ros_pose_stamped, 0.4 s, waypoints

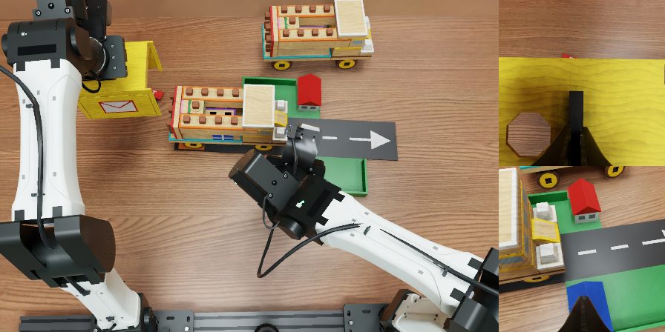R 303 -57 172, 73 -20 -65, -26 -97 1, 0. L 450 278 267, 47 0 -88, 3 -100 2, 9. Camera 18 44 908, 34 -2 -94, -3 -100 1
right_pose: {position: {x: 0.3026, y: -0.0572, z: 0.1717}, orientation: {x: 0.900, y: -0.118, z: 0.415, w: 0.058}}
right_gripper: {position: 0.0000}
left_pose: {position: {x: 0.4499, y: 0.2776, z: 0.2675}, orientation: {x: 0.969, y: 0.015, z: 0.245, w: 0.006}}
left_gripper: {position: 0.0087}

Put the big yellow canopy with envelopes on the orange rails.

right_pose: {position: {x: 0.2972, y: -0.0651, z: 0.1710}, orientation: {x: 0.898, y: -0.120, z: 0.419, w: 0.060}}
left_pose: {position: {x: 0.4198, y: 0.2194, z: 0.2971}, orientation: {x: 0.964, y: 0.015, z: 0.267, w: 0.003}}
left_gripper: {position: 0.0000}
